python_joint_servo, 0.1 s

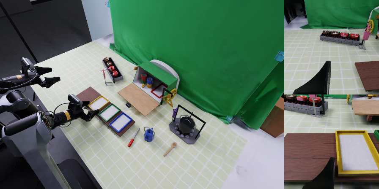R joints 82 131 -71 92 -63 -38, 257 95 41, 91 9 -41, 10 -99 0, 79. L joints 6 11 -5 -12 16 15, 190 303 180, 95 4 -30, 3 -100 -3, 88. Camera 125 -444 698, 45 48 -75, 74 -68 0
right.servo_j([1.440, 2.282, -1.233, 1.614, -1.103, -0.660])
right.gripper.move(0.079)
left.servo_j([0.101, 0.191, -0.083, -0.214, 0.278, 0.265])
left.gripper.move(0.088)

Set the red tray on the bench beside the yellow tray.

right.servo_j([1.431, 2.176, -1.204, 1.644, -1.109, -0.752])
right.gripper.move(0.084)
left.servo_j([0.151, 0.453, -0.229, -0.215, 0.322, 0.284])
left.gripper.move(0.081)
